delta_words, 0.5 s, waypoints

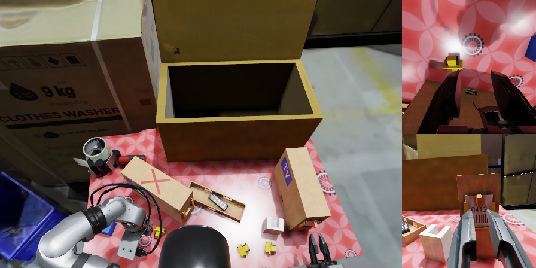R 334 769 143, -7 -22 97, 100 2 8, 18. L -189 817 174, -6 100 1, -96 -6 26, 38. Camera 899, 0 83 55, 100 0 0

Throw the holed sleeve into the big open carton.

R left 58 down 4 near 16 tipnear 2 ccw 10 tipright 1 open 1 L left 3 up 1 away 1 tipleft 1 open 1
